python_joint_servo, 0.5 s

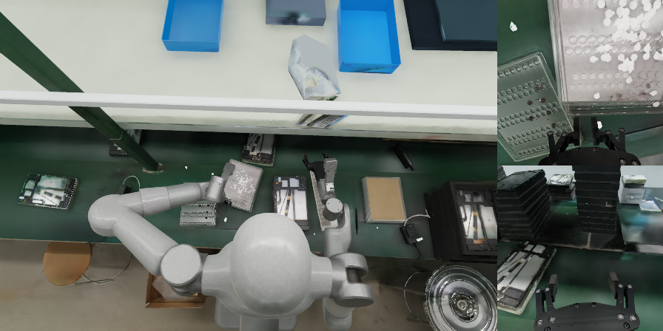R joints -22 8 2 -121 7 25 7, 459 -217 198, 95 15 -29, 16 -99 1, 71. L joints -73 54 107 -120 -141 31 66, 268 180 79, 0 1 -100, -25 -97 -1, 16. Camera 61 46 1282, 30 2 -95, 4 -100 -1
right.servo_j([-0.389, 0.144, 0.043, -2.116, 0.117, 0.445, 0.129])
right.gripper.move(0.071)
left.servo_j([-1.272, 0.941, 1.862, -2.087, -2.460, 0.546, 1.146])
left.gripper.move(0.016)

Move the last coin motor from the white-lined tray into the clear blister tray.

left.servo_j([-1.244, 0.694, 1.833, -2.028, -2.555, 0.398, 1.247])
left.gripper.move(0.015)
